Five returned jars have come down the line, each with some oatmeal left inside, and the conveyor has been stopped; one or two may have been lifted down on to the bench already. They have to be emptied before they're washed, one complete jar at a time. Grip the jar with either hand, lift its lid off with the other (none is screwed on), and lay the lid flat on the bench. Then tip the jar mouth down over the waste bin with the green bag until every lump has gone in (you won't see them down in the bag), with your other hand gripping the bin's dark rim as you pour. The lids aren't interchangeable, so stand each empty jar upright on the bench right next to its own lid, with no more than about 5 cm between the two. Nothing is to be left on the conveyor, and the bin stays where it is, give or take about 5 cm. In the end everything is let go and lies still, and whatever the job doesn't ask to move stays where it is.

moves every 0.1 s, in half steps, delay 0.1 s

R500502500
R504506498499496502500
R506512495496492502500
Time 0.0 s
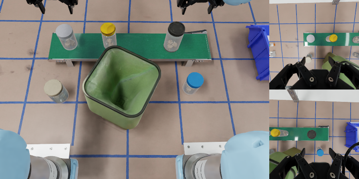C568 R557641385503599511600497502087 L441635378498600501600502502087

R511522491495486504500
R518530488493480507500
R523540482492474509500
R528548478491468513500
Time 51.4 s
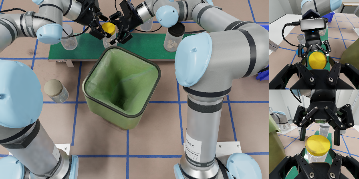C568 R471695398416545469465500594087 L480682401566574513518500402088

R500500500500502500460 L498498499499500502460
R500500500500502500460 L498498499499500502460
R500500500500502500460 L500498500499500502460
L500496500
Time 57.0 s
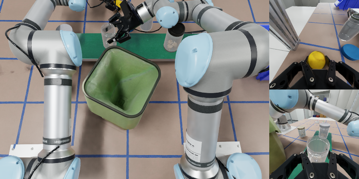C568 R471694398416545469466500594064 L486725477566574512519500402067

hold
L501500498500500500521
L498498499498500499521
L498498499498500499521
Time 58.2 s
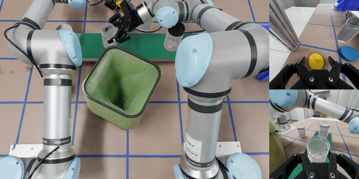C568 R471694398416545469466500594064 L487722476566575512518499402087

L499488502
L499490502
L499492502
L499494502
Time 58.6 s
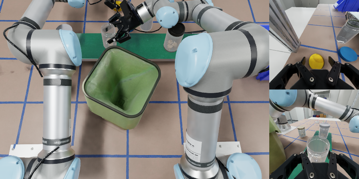C568 R471694398416545469466501594064 L487720476566575512518499402087

L499496502
hold
hold
hold
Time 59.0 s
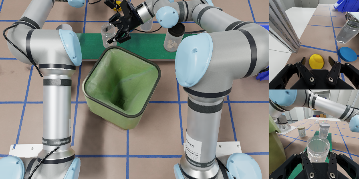C568 R471694398416545469466501594064 L487719476565575512518500402087

hold
L498492496
L494468484500504500500
L488430465498506499500
L481388436498512499500
L476342405498516499500
L470306367499520497500
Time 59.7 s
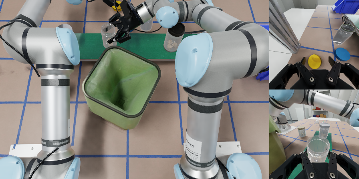C568 R471694398416545469466501594064 L485712473566575510516500401087

L468278329498522496500
L474324355498518496500
L474314326498520496500
L476310296499522494500
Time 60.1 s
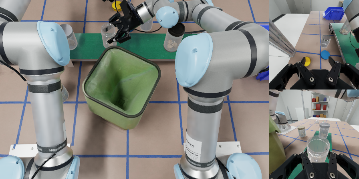C568 R471694398416545469466501594064 L482688457567574505508499400087

L482352329499518494500
L483342293499520494500
L484344263500520493500
L489380305499516494500
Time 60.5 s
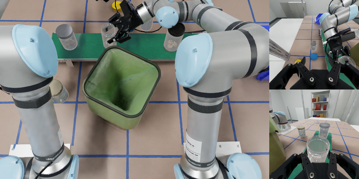C568 R471694398416545469466501594064 L479667435569573499500499400087

L491380277500518493500
L494390260500518490500
L497418308500514493500
L498424292498514492500
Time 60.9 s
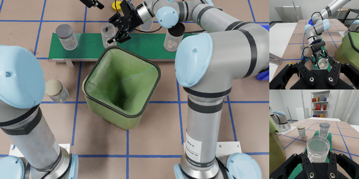C568 R471694398416545469466501594064 L478652408570571494492499400087

L503436293498514492500
L503446295500514490500
L505458314500512493500
L505472355500510493500
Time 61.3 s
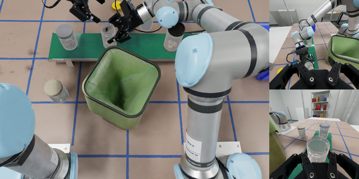C568 R471694398416545469466501594064 L478643384572568489486499401087

L504484403501506496500
L503494443
L502498470
L500502486
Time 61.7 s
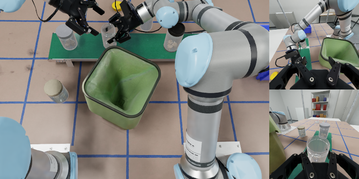C568 R471694398416545469466501594064 L478640370573567487483500401087

L500502493
L499502497
hold
hold
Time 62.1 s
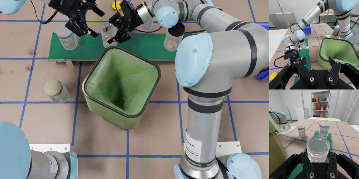C568 R471694398416545469466501594064 L478640369573567487483500401087

L526528487501512506500
L582588452505536521500
L633644417509558533500
L645660406512564535500
L615628422511552530500
L576586446508534520500
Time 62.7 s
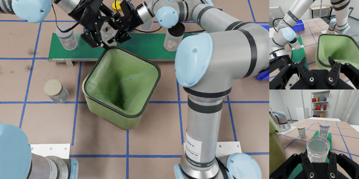C568 R471694398416545469466501594064 L490653361563574476465500406087

L543548469505520511500
L520524485503510507500
L509512494
L504506498
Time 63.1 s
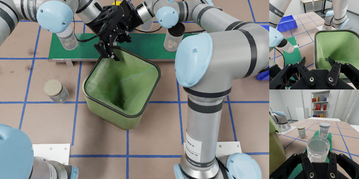C568 R471694398416545469466501594064 L497661356555579472455500411087

L503504499
hold
hold
hold
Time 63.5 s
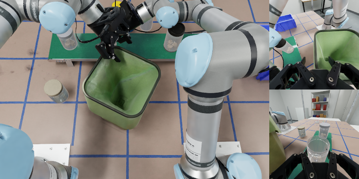C568 R471694398416545469466501594064 L498662356554579471454500411087

L499496502
L499496502
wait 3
L500498500498500499460
L500498500500500500460
L500500500500500500460
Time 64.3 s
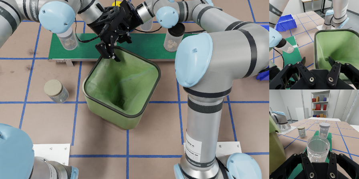C568 R471694398416545469466501594064 L498662356554579471454500411087

hold
L500502500500500500460
L500502500500500500460
L500502500500500500460
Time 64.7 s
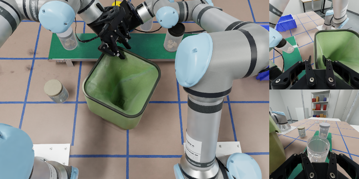C568 R471694398416545469466501594064 L498661356554579471454500411047

L500502500500500500460
L500502500500500500466
L500502500500500500481
R507492500 L500500500500500500492
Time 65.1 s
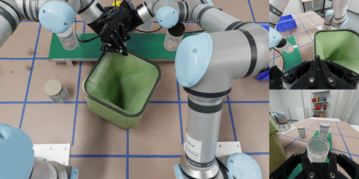C568 R471694398416545469466501594064 L498661356554579472454500411008

R528470495499502502490 L500500500500500500492
R558436487498504503490 L500500500500500500492
R593392475498508506490
R624352455497512508490
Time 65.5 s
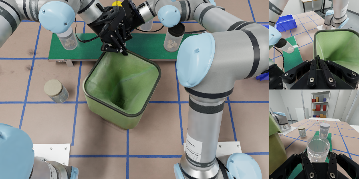C568 R474692397416544469466501594064 L498661356554579472454500411008

R649322433496516512490
R666300408495520514490
R631342420496516512490
R630338400495518514490
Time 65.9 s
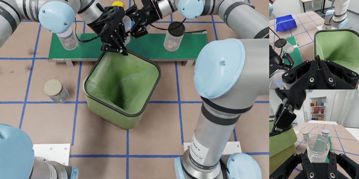C568 R491672391412540474472501596064 L498661356554579472454500411008

R626338381497520515490
R625332358496524517490
R596368382498518513490
R587374371498520513490
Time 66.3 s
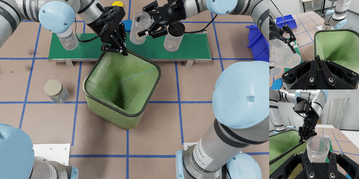C568 R506653378408534480480501598064 L498661356554579472454500411008

R573386366500520514490
R564392362499522516490
R552404366500522514490
R538422383501520513490
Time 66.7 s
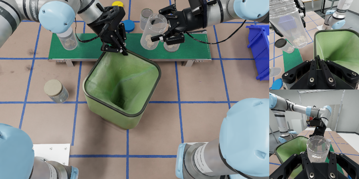C568 R516638362405529488488501599064 L498661356554579472454500411008

R524444409500516510490
R515464440500510507490
R508480464499506504490
R504490481
